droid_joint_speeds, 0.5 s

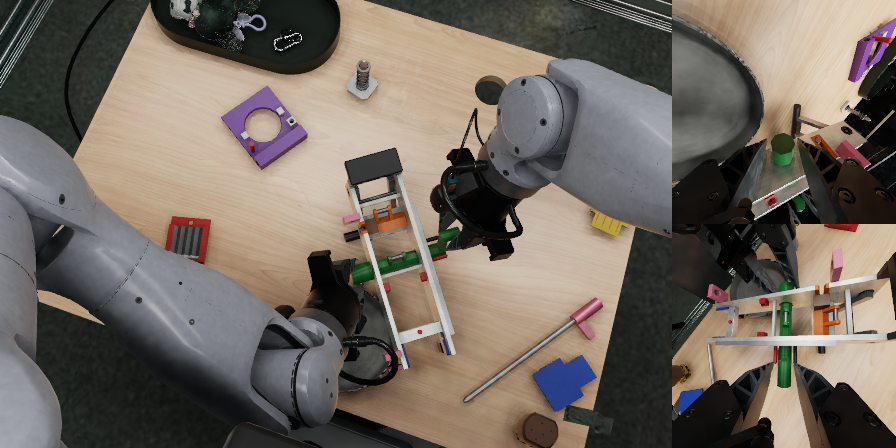R joints -12 -73 -35 -65 33 -1 56, 360 -32 100, -31 22 -93, 80 58 -13, 23. L joints 44 -57 33 -106 118 -26 -68, 288 57 59, 68 -12 -72, 67 50 55, 35. Camera 93 23 937, 27 9 -96, 33 -95 0

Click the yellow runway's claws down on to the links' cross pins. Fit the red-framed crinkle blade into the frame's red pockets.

[-0.02, -0.15, 0.00, 0.22, 0.03, -0.01, 0.14, 0.69, 0.00, 0.00, 0.00, 0.00, 0.00, 0.00, 0.00, 0.53]
